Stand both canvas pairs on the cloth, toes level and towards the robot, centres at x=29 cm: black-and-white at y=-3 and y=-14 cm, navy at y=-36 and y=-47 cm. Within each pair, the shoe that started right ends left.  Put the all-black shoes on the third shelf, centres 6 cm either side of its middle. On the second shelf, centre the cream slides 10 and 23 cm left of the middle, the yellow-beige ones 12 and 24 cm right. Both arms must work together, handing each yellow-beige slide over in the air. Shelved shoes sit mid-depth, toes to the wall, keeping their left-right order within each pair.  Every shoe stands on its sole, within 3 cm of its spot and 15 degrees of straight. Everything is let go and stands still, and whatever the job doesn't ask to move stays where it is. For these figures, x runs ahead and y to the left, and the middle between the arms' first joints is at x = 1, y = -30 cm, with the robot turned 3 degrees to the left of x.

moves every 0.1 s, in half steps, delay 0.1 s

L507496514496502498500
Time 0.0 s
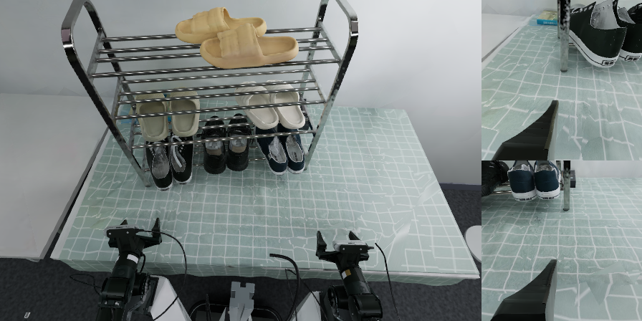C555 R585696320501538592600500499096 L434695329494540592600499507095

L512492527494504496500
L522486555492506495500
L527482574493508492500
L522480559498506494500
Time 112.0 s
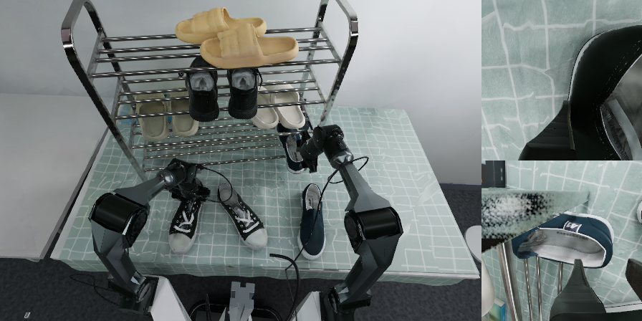C555 R564683383493594533518533407048 L466718359499600506599501488074

L444484532502504498490
L462484523
L471488518
L477492518500504500490
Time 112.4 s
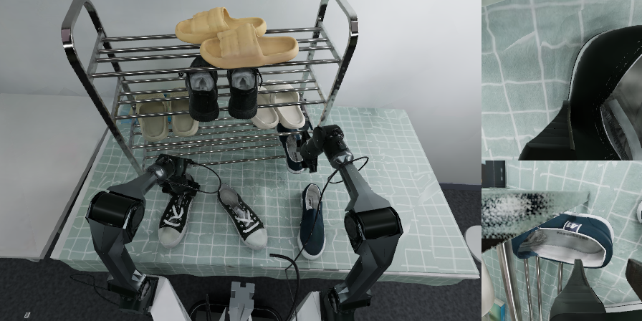C555 R564683383493594533518533407048 L458718364500600506599501486074

L477492516
L479492516
L483490513502504498490
L489488509
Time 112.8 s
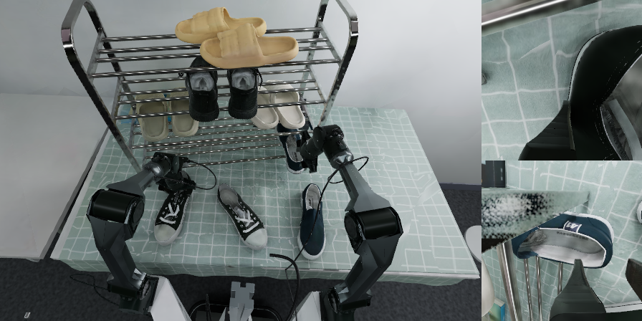C555 R564683383493594533518533407048 L454719366500600506599501486074

L492494507
L492500507
L493504509
L491510509
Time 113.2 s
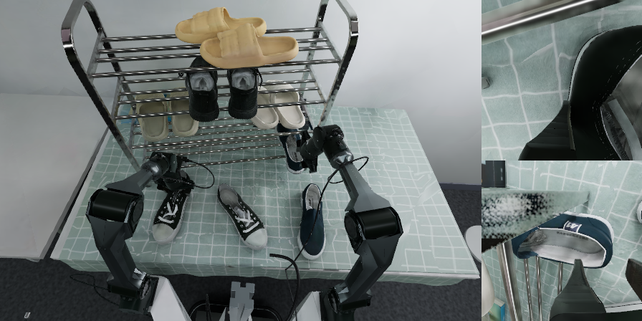C555 R564683383493594533518533407048 L454719366501600506599500485074

L491508509
L491508509
L491508509
L491508509
L491508509
L491508509
L491508509
L491506509
L491508509
L491508509
L491508509
L491508509
L491506509
L491508509502500502519
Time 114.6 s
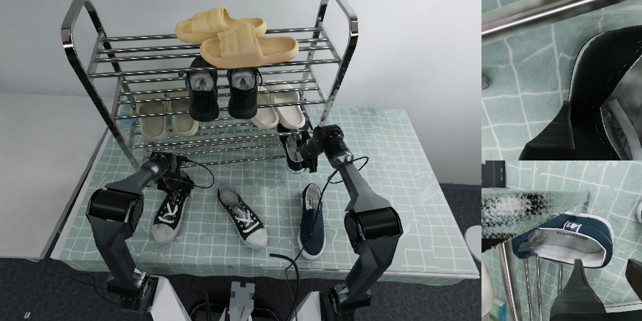C555 R564683383493594533518533407048 L454719366502600505599499485074

L491508509502500502519
L490490503502500502515
L494464494
L495442482
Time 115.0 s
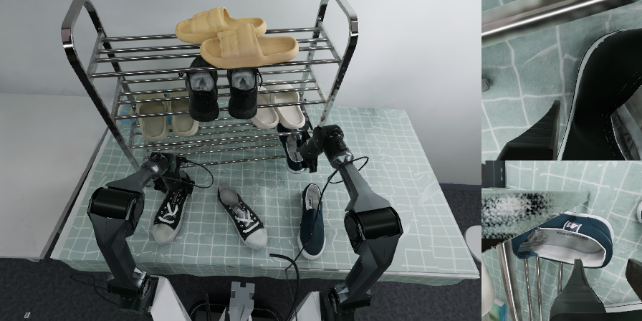C555 R564683383493594533518533407048 L453720367501600505599499486092

L494428470
L491422457506502502500
L488420447508502501500
L490412447510500499500
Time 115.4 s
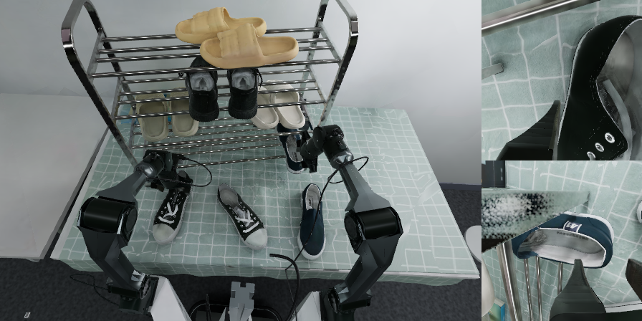C555 R564683383493594533518533407048 L452709362502600508599499485092

L493402454512500499500
L520414467510490499500
L548430476508478497500
L561446486506474496500
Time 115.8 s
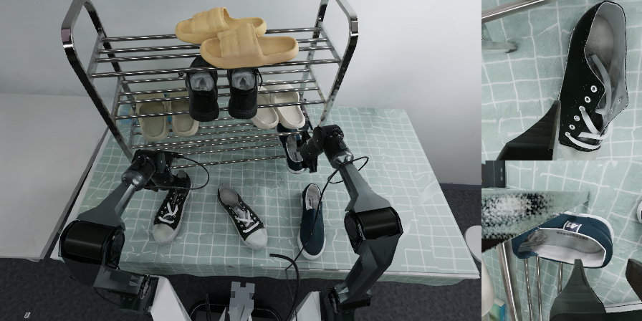C555 R564683383493594533518533407048 L455696356502599513599499489092

L572464493504472496500
L576476495502470496500
L576486497502470496500
L576500497500468494500
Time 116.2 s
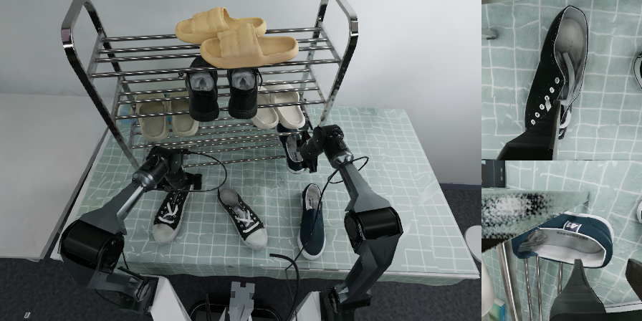C555 R564683383493594533518533407048 L468692356503599515600496505092

L578506498498468494500
L580508500500468494500
L582508502502468494500
L584510502502468494500
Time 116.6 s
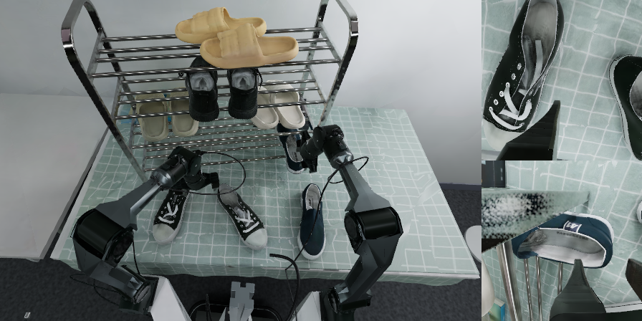C555 R564683383493594533518533407048 L481695355504599513597493523092

L583510504504470494500
L579508506504472494500
L569506505504474494500
L559504506504478494500
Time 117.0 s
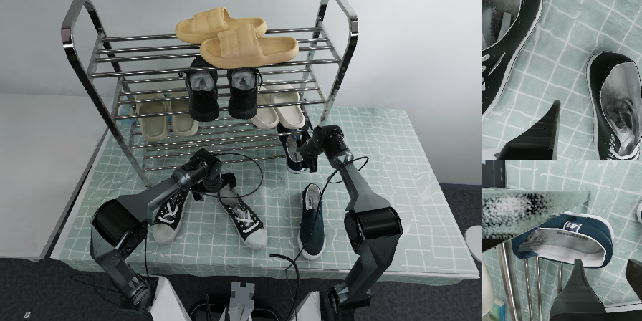C555 R564683383493594533518533407048 L494698355504599513592491538092

L548502505506482494500
L538498505506488496500
L532496504506490496500
L526494504504492498500
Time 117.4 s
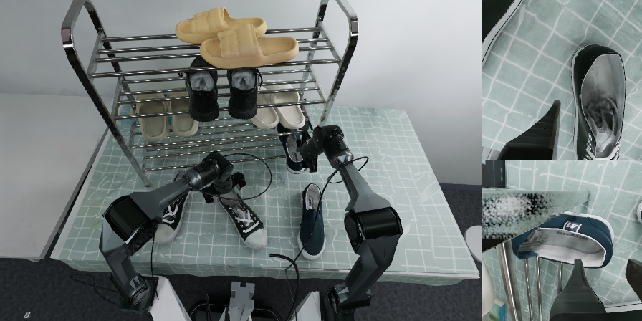C555 R564683383493594533518533407048 L500700356505599514588489546092

L524496502504492498500
L522496502504494498500
L520496501504494498500
L520494503504494498500
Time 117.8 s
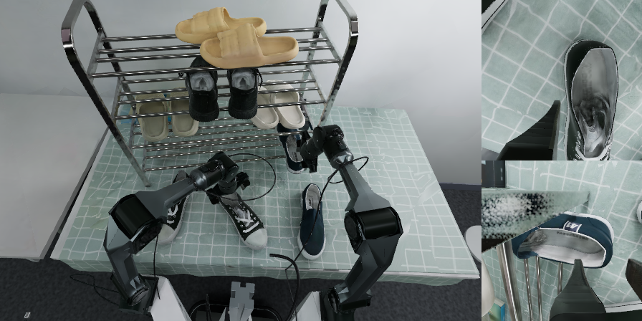C555 R564683383493594533518533407048 L503701356505599514586489550092

L518492503504496498500
L512492503
L506492502
L504492502
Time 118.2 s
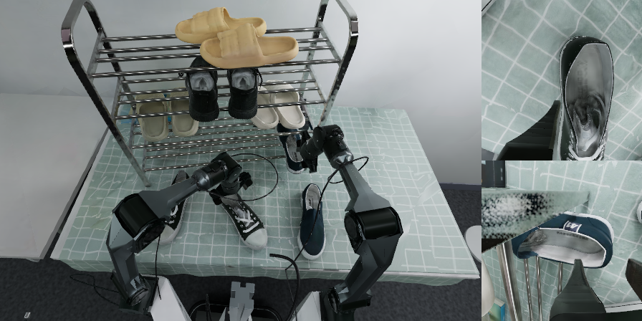C555 R564683383493594533518533407048 L505701356505599514585488552092

L504490502
L504490502
L504490502
L504492500
L504492500
L502492500
L502492502
L502492502
L502492502
L502494500
L502494500
L502494500
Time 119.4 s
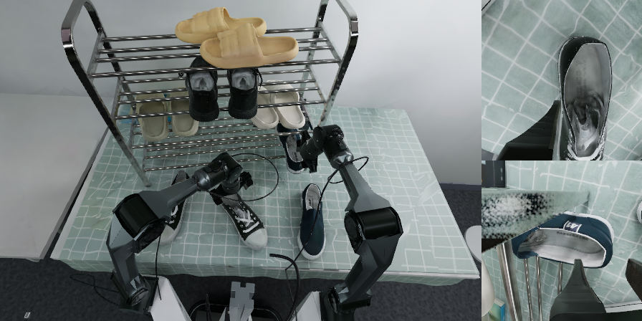C555 R564683383493594533518533407048 L505701356505599515585488551092

L500494500
L500494500
L500494500
L502494500
L502494500
L502494500
L500496500
L500496500
L500496500
L500496500
L500512498496498504500
L500528496491496509500
L498546494487496513500
L495558492483496515500
L493560492485498513500
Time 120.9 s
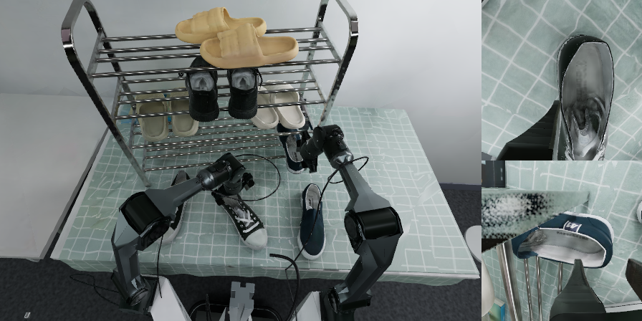C555 R564683383493594533518533407048 L506706356501599511584493553092

L494556494489498511500
L496538494492498507500
L496534496494498504500
L496534496
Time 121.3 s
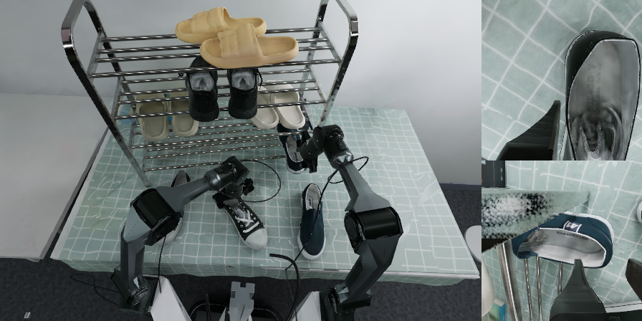C555 R564683383493594533518533407048 L505712356497600507584499554092

L496536498
L496532498
L494528498
L494526498496498502500
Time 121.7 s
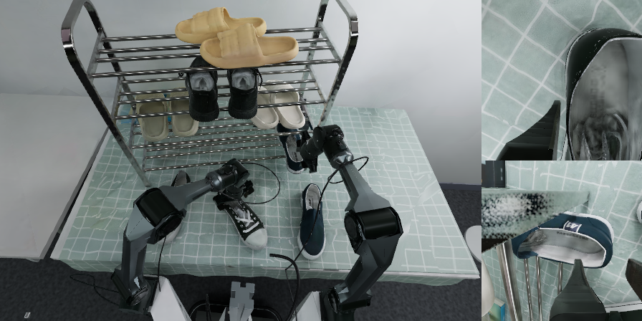C555 R564683383493594533518533407048 L506716356496600506584500554092

L494528498
L494528498
L494528498496498502500
L494524498
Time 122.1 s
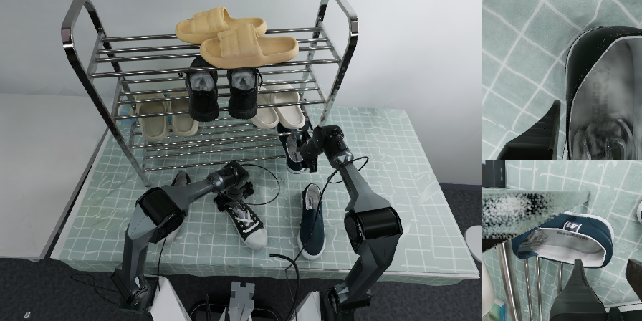C555 R564683383493594533518533407048 L506718356496600506584501553092

L494518498
L494514498
L494510496498498502460
L494510496498500502460
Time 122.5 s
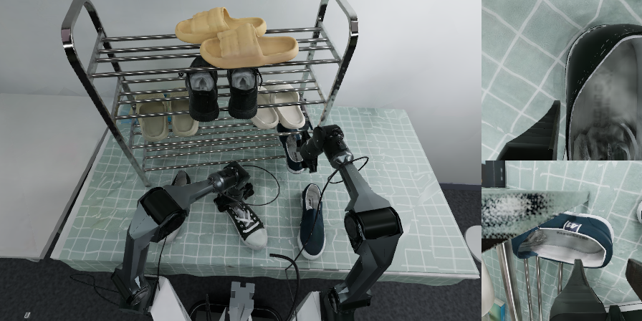C555 R564683383493594533518533407048 L506719356495600505584501554077

L494510498498500502460
L494510498498498502460
L494510498498498502460
L494510500498498502460
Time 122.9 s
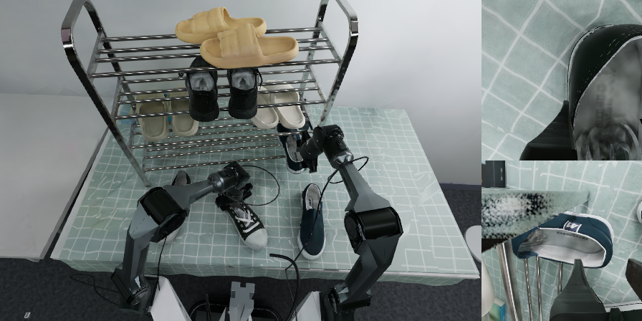C555 R564683383493594533518533407048 L506719356495600505584501554073

L494510500
L494510498
L494510498
L494510500
L494510500
L494510498
L494510498
L494510498
L494510500
L494510500
L494510498
L494510498
L494510498
L488492501498504502490
L484474503498508502490
L468474506498520500490
L455474513498530500490
L447474516500538498490
L449476518502542496490
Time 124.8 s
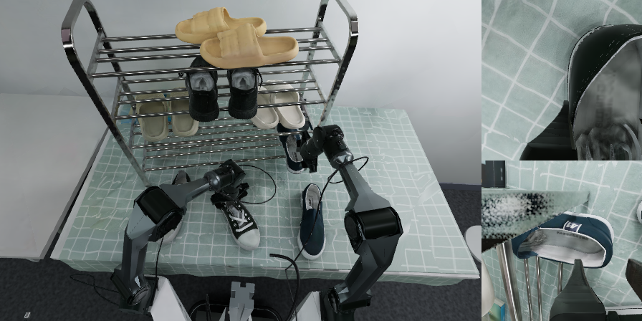C555 R564683383493594533518533407048 L499719357493600504590505542073

L453476519502544494490
L457476521504544494490
L455476521504544494490
L455478521504544494490
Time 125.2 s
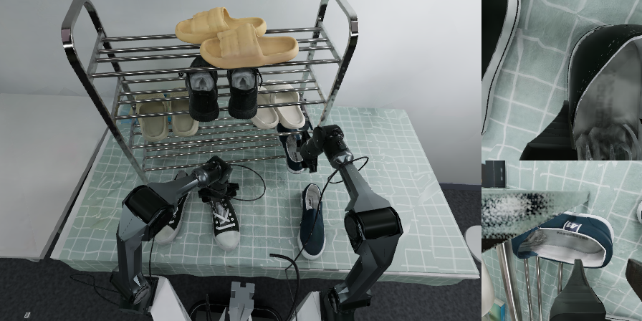C555 R564683383493594533518533407048 L490718360494600504598505520073

L455478521503542492490
L459478519503540492490
L473478514504530494490
L481484513504524494490
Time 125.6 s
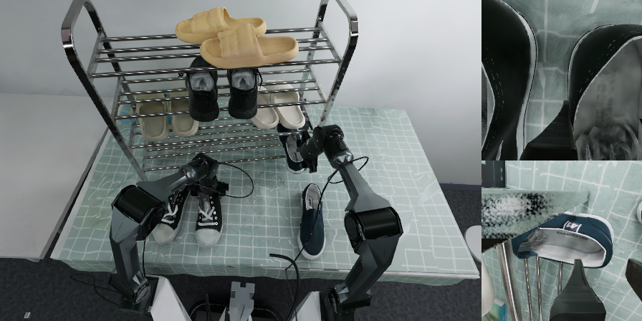C555 R564683383493594533518533407048 L482718362497600504600504498073

L485490511504520494490
L487492511504516494490
L491490509504514496490
L495492508504508496490
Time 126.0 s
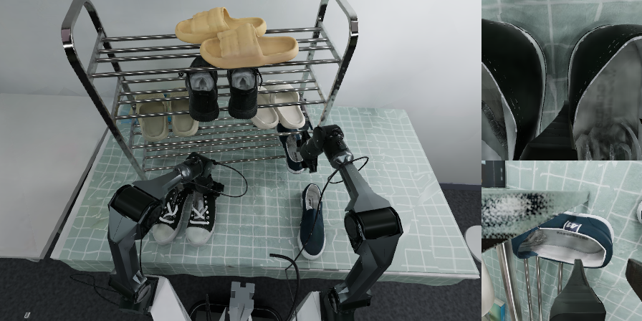C555 R564683383493594533518533407048 L479719363498600504599503488073

L497498508504506496490
L497502508504504496490
L497506508504504496490
L497506508504502496490
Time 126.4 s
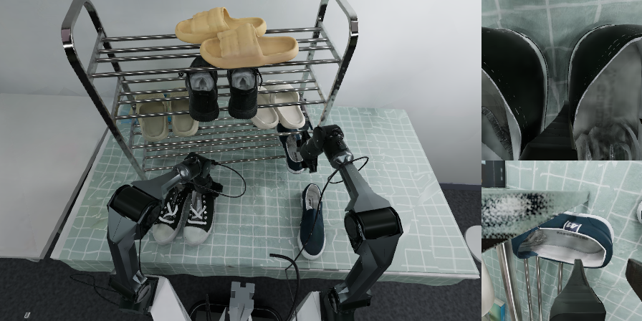C555 R564683383493594533518533407048 L478719363499600504599502486073

L497504508
L499504508
L499502508
L499502508
L499504508
L499504508
L499502508
L499502508
L499502508
L499502508
L499504508
L499502508
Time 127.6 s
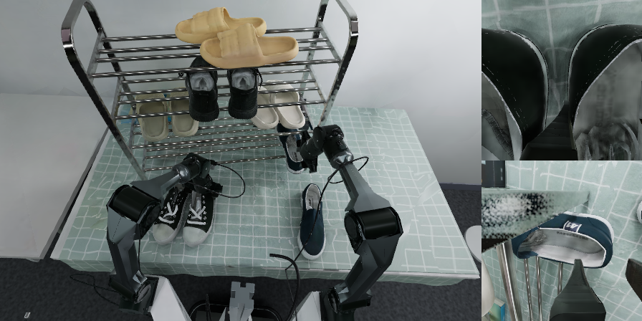C555 R564683383493594533518533407048 L478719363499600505599501485073

L499502508
L499502508
L499502508502500498514
L499502508502500498513
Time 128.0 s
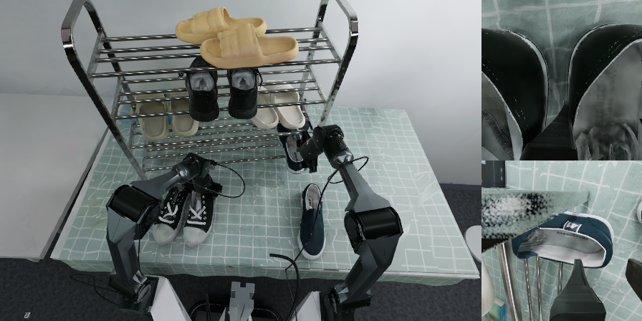C555 R564683383493594533518533407048 L478719363500600505599501485074

L498482506502500498510
L500462500
L497442490
L497424482500502502500
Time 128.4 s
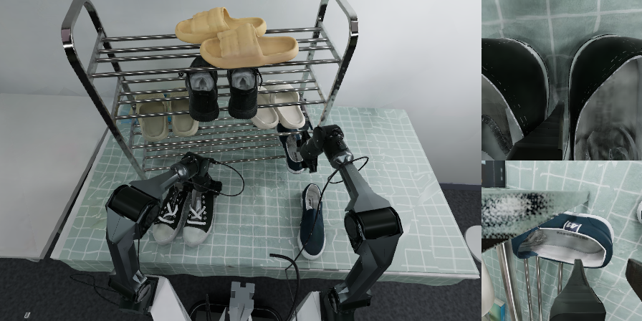C555 R564683383493594533518533407048 L478717366502600507599499487084

L496414468502502502500
L495410456504502502500
L497430462
L495430462506502502500
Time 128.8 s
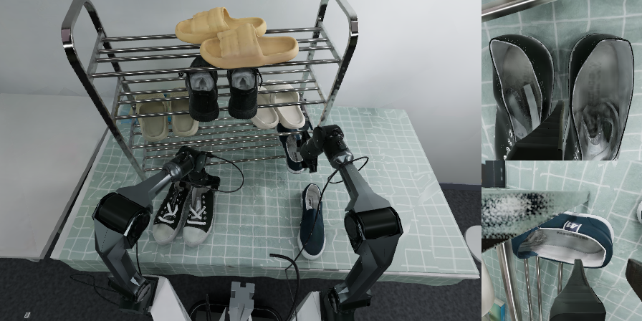C555 R564683383493594533518533407048 L478704363503599511599499486084

L493426462508502499500
L493424462510502499500
L476426480520502493500
L462432497529502488500
